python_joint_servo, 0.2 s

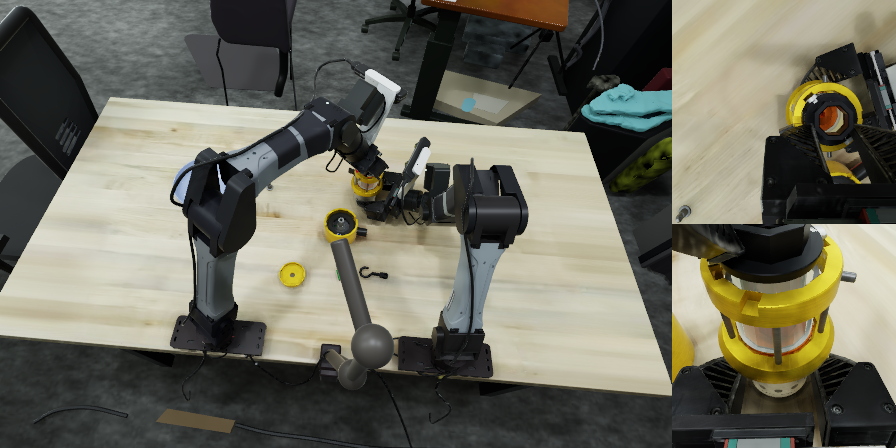R joints 4 121 49 32 -58 -36, 409 -54 26, 34 88 -34, 93 -36 0, 56. L joints -36 111 100 -49 3 5, 402 -51 157, 38 -33 -87, -65 -76 0, 36. Camera -170 -8 846, 50 3 -87, 9 -100 2
right.servo_j([0.075, 2.113, 0.858, 0.553, -1.009, -0.621])
right.gripper.move(0.056)
left.servo_j([-0.626, 1.939, 1.750, -0.856, 0.046, 0.081])
left.gripper.move(0.036)

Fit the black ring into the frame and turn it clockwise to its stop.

right.gripper.move(0.015)
left.servo_j([-0.625, 1.948, 1.749, -0.851, 0.050, 0.091])
left.gripper.move(0.025)
